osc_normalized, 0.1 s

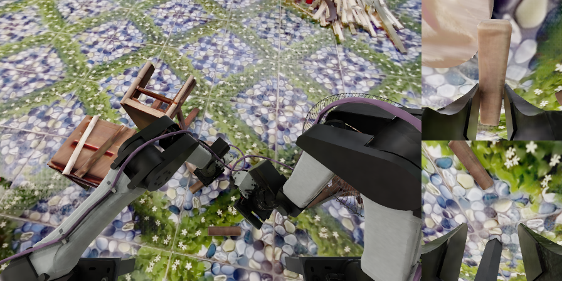R 160 -140 200, 4 38 -92, 80 -57 -20, 65. L 304 23 81, 10 -11 -99, -75 -66 0, 29. Camera 67 1 875, 47 0 -88, 0 -100 0

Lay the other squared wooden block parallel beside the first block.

[0.005, -0.039, 0.048, -0.016, 0.031, -0.065, -0.50, -0.049, -0.032, -0.014, -0.010, 0.001, -0.077, 1.00]
